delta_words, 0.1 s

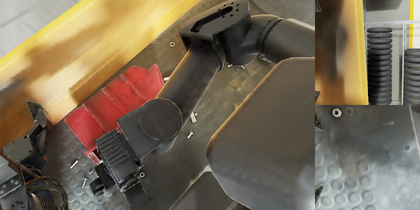R -111 734 99, -17 98 -2, -83 -16 -54, 77. L -318 518 207, -52 28 81, 84 -2 55, 103. Camera 789, 0 92 40, 100 0 0

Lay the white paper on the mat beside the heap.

R left 16 down 9 near 28 tipnear 2 cw 2 tipleft 2 close 10
